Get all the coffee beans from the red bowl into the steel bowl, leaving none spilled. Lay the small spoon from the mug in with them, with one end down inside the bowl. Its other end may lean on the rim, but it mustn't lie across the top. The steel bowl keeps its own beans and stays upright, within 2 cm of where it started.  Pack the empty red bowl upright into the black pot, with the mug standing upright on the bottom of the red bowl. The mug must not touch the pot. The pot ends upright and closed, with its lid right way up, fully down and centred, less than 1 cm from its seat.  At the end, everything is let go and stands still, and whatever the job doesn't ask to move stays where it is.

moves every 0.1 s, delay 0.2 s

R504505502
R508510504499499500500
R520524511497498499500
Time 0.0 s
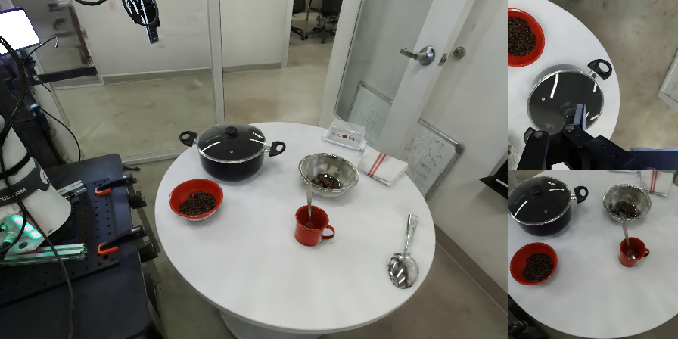C539 R437543427492596527443473578088e352465332

R531537517495497498500
R544553525492496497478
R554565530490495497478
R562571535489494497480
R567573537488494497491
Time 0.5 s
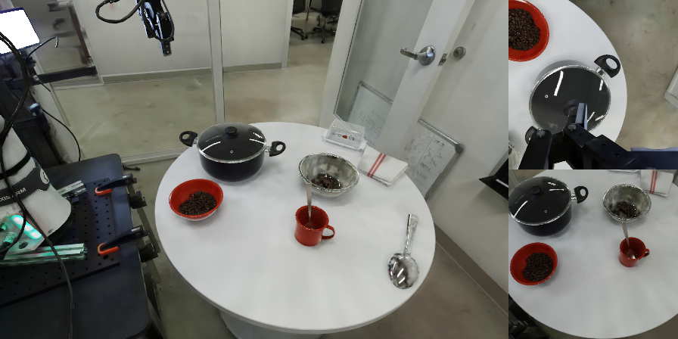C539 R444553431494597524441477578081e361462339

R570574539488494497500
R570574540489494498500
R567570539490495498500
R563566538491496498500
R555556534492497498500
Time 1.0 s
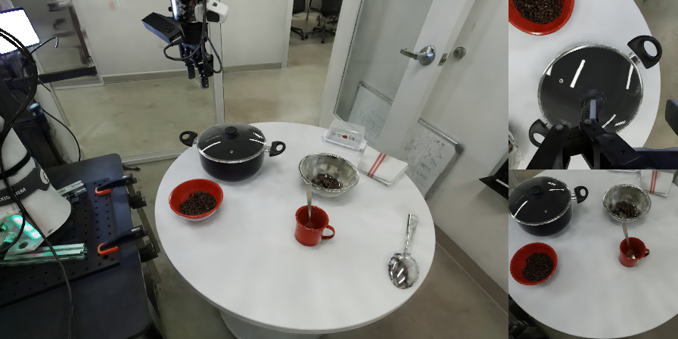C539 R464580442497599510435490575066e388460362

R548546530493498498500
R538532523495499498500
R530521517497500498500
R521510511498500498500
R514503506
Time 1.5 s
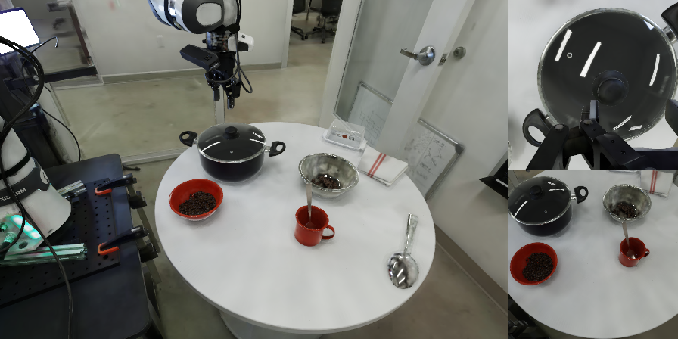C539 R479599451497600501431497572066e410469379

R510499503
R507498502
R506498501
R506499500
R505500500
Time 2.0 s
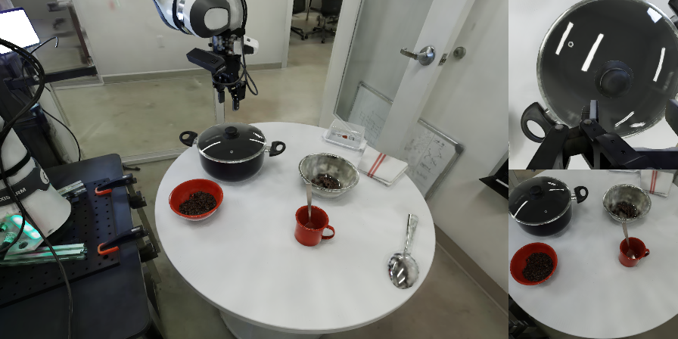C539 R482601453498600501431498572066e413472381

R503500500
hold
hold
hold
hold
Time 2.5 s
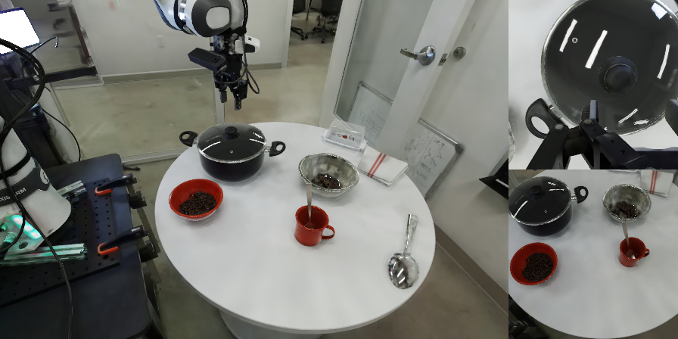C539 R484601453500600500431499573066e413472382

hold
hold
R500505500
R500511501
R501526502
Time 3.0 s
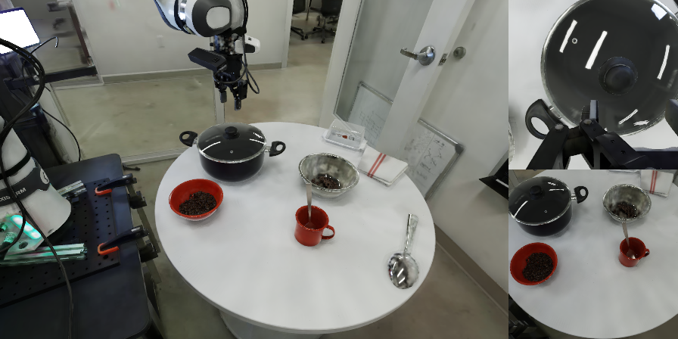C539 R484601453499600500431500573066e414472382

R502540504
R503551505
R504557506
R505552506
R505544506
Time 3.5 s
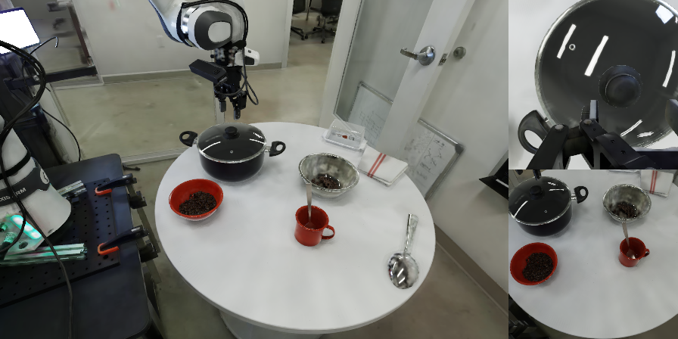C539 R483611453498600498431500573066e417476385

R505531506
R505521506502500498500
R505511505502500498500
R504505505502500498500
R504501504502501498500
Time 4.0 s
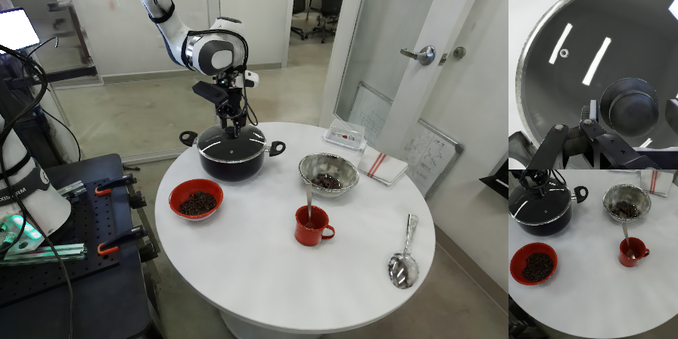C539 R483626453497600498431500572066e423483390

R503500504502501498500
R503500503502500498500
R502500503
R502501502502500498460
R500501500501500499460
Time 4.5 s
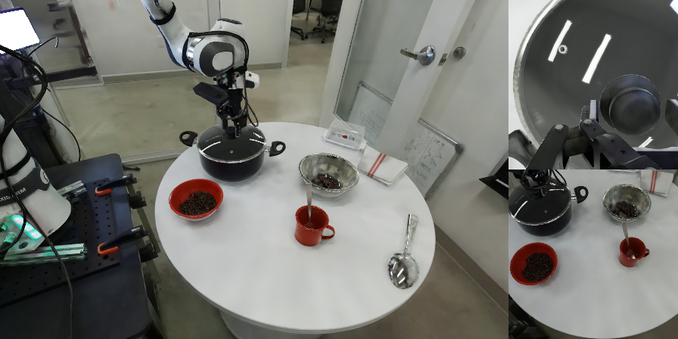C539 R484626454499600499431500573066e424484391

R499502499501500500460
R498501498500500500460
R498500498500500500460
R498500498500500500460
R498500498500500500460
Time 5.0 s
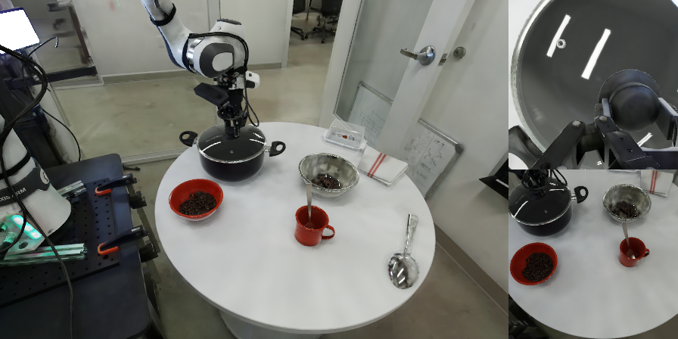C539 R485626455499600500431500573044e424484391

R498500498
R498500498
R498500498
R498493498
R498486498
R498475498
R498464498
R499460492
R500458485
R503463463500503501490
R506468443500505501490
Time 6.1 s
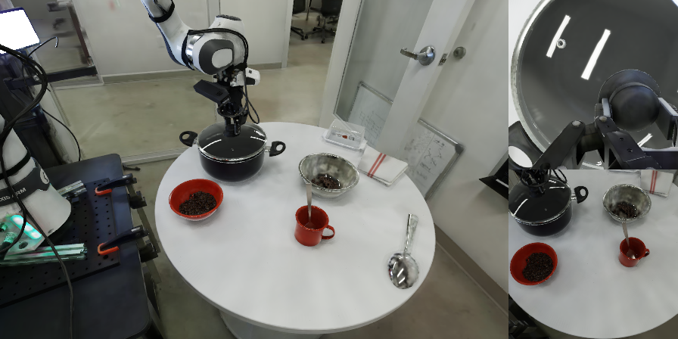C539 R485623454500600500431500573044e423482390

R509475419500511502490
R511479406501515502490
R512483400502519501490
R511485401503521500490
R510489404503523500490
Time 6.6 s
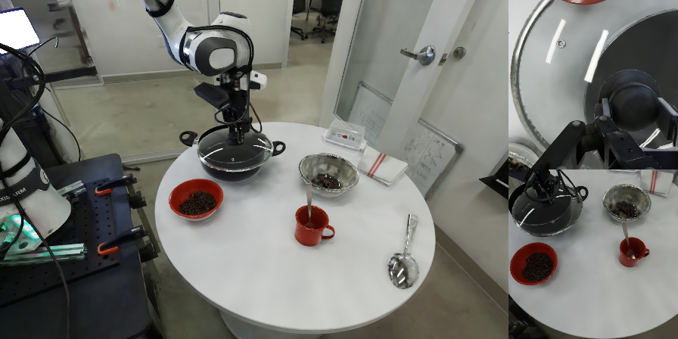C539 R490619431500600498441502581044e420476381

R510491407503523500490
R511496409503523499490
R513500411503523499490
R514507412503523499490
R515513414503523499490
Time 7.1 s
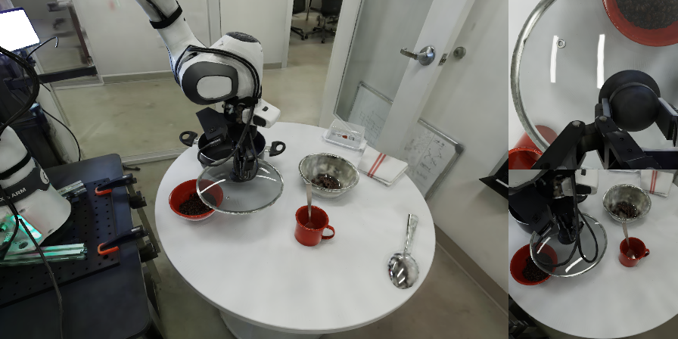C539 R495622392499600497469502595044e421472370

R517526422503520499490
R518537430503517499490
R516544451503511499490
R516548469503507499490
R517540490503503499490
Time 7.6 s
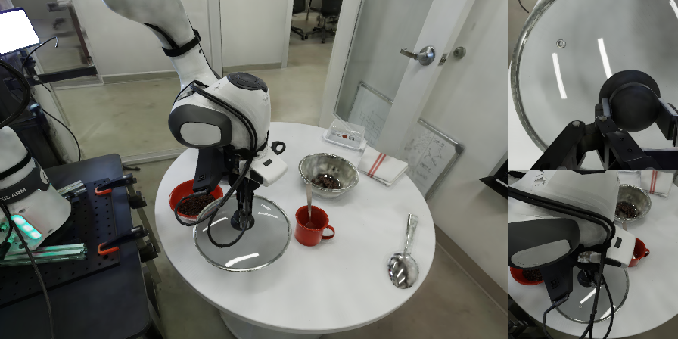C539 R498631358499600498496502600044e428476362

R517532503503501499490
R517522508503500499490
R517515508503499498490
R516511506503500498490
R515510504503500499490
